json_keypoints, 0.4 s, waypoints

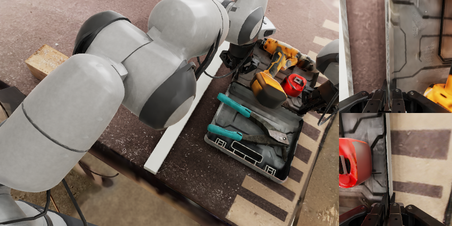R 624 -376 20, 2 19 -98, -21 -96 -19, 9. L 671 -128 27, -8 -19 -98, -19 -96 20, 10. Camera 5 5 847, 48 5 -88, 29 -95 11
{"right": {"points": [621.6, -398.8, 137.4, 627.0, -362.6, 22.2, 620.9, -390.1, 16.8]}, "left": {"points": [680.4, -104.8, 144.7, 668.3, -142.1, 30.3, 674.1, -112.9, 24.2]}}

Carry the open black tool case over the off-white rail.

{"right": {"points": [628.3, -403.2, 134.1, 635.0, -366.8, 19.5, 631.0, -385.9, 15.0]}, "left": {"points": [689.6, -104.6, 135.8, 681.8, -140.5, 21.1, 685.5, -121.4, 16.6]}}
